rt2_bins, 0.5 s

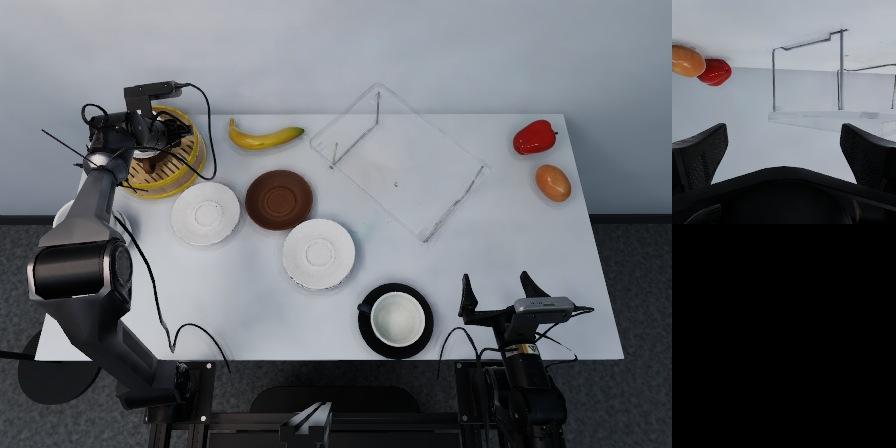R 180 -291 144, 95 2 -31, -4 100 -4, 100. L 486 352 150, 53 7 -85, -15 99 -2, 34. Camera -6 -1 881, 37 0 -93, 0 -100 0

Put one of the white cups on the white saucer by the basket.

0 128 128 128 128 128 128 0 117 184 133 126 122 167 167
